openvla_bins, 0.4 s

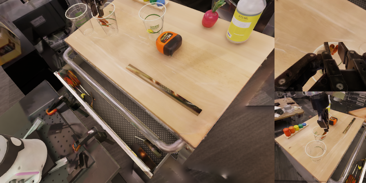R -140 -284 561, 11 67 73, -93 -20 32, 22. Camera 451, -20 -46 -86

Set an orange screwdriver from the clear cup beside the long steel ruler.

129 130 132 128 128 128 64
